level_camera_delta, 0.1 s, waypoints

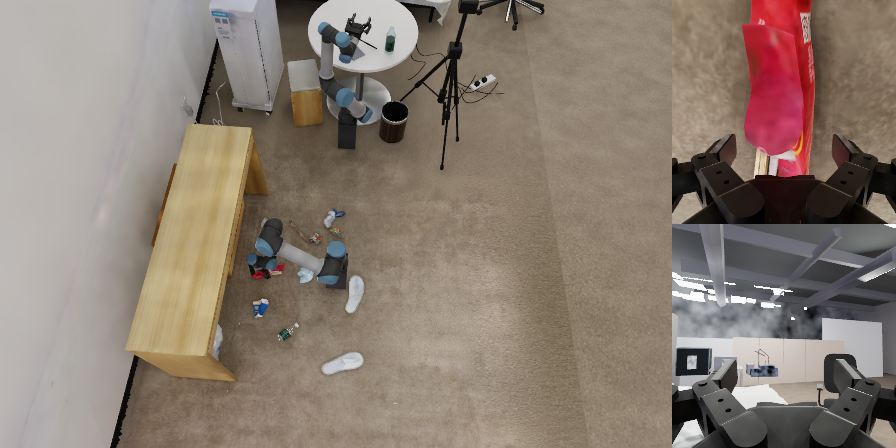R 155 1924 2359, 36 -30 88, 92 -2 -39, 85. L -483 3110 1204, 25 97 7, -28 0 96, 85. Camera 3136, 0 89 45, 100 0 0

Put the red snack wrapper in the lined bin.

R500500500499501500499 L501502501501499499501
